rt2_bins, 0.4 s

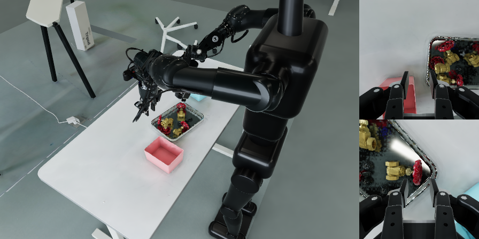R 413 -77 90, 20 8 -98, 51 -86 3, 34. L 448 158 172, 10 -7 -99, -23 -97 4, 35. Camera -94 826 956, 36 -61 -70, -87 -49 -2

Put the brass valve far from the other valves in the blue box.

0 132 130 103 128 128 128 157 128 128 128 128 128 128 155
